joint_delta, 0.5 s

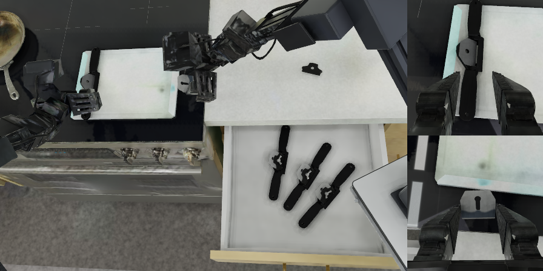R joints 22 42 9 80 20 -123, 471 -37 67, 35 50 -79, 91 -39 16, 44. L joints -6 45 7 52 -17 -36, 573 202 71, 68 -29 -67, -39 -92 0, 39. Camera 2 3 850, 39 -2 -92, -42 -90 -16

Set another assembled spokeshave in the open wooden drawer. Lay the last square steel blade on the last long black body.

R500500500501500499496 L509516479550504454501
